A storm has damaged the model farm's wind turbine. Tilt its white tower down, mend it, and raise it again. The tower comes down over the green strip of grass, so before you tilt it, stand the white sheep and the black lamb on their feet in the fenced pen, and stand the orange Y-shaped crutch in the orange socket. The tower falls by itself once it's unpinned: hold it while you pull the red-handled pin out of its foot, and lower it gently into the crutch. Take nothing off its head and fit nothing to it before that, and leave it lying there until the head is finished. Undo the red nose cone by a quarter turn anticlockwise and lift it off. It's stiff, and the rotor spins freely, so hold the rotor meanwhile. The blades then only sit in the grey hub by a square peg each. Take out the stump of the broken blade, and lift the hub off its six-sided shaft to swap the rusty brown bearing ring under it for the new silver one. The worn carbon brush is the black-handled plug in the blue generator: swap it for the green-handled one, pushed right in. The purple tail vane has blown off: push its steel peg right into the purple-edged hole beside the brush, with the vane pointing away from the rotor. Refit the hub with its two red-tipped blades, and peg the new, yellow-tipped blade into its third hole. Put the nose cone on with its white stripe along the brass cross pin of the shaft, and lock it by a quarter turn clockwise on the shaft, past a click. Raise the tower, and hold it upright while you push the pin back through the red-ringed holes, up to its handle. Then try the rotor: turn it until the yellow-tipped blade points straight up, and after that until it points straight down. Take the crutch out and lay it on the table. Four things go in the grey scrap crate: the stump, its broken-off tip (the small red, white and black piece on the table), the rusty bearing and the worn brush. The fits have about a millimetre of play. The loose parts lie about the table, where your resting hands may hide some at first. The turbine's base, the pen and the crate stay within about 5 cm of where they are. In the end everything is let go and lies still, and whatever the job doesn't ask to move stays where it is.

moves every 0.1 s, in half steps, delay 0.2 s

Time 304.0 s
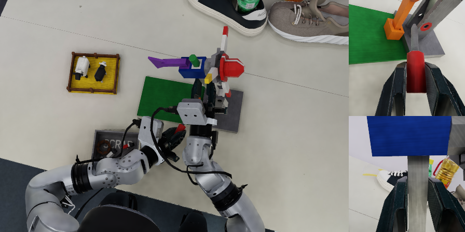C574 R520687327508480598592464485018e541703245 L510724304566541563574448457018e434705265

R521490494506500531490 L550506484483484467490
R519492495506500529490 L546500487483484467490
R517494493505498526490 L542494488485484467490
R515494494504498522490 L537488492489484468490
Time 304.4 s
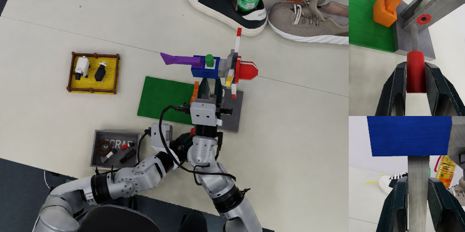C574 R524685327513479597597482483018e541704243 L518728303565539566567430475018e443711260

R511496495503498518490 L533484493492484469490
R505498497501498512490 L525482493497492480490
R501498498502498508490 L520484497501498487490
R499498496502498508490 L518484499502502491490
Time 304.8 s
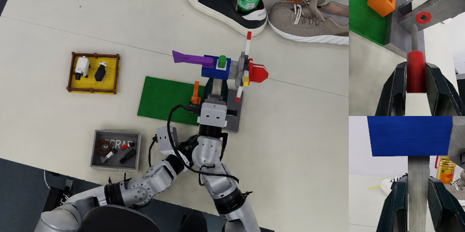C574 R527684326515479596598494483018e540705242 L523728303562535570557418490018e450713255

R501498496502498508490 L523482500501502489490
R501498496502498508490 L525482500501502487490
L523482494501504489490
R499498496502498506490 L520484488502504493490
